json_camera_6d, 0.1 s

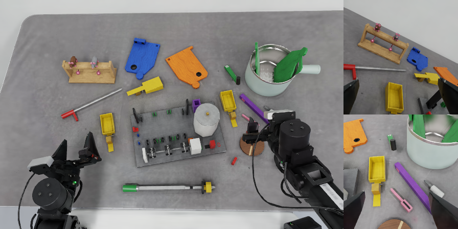R 265 14 793, -10 -51 86, 99 -9 6, 71. L -265 73 771, 3 -83 56, 88 -25 -40, 88. Camera 866, -3 -41 -91
{"right": {"position": [0.265, 0.014, 0.793], "rotation": [-0.044, -0.856, -0.515, 0.994, -0.087, 0.060], "gripper": 0.071}, "left": {"position": [-0.265, 0.073, 0.771], "rotation": [-0.473, -0.506, -0.721, 0.881, -0.248, -0.404], "gripper": 0.088}}

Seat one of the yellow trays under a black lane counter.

{"right": {"position": [0.246, -0.011, 0.811], "rotation": [-0.063, -0.935, -0.350, 0.993, -0.093, 0.068], "gripper": 0.070}, "left": {"position": [-0.265, 0.073, 0.771], "rotation": [-0.473, -0.506, -0.721, 0.881, -0.248, -0.404], "gripper": 0.088}}
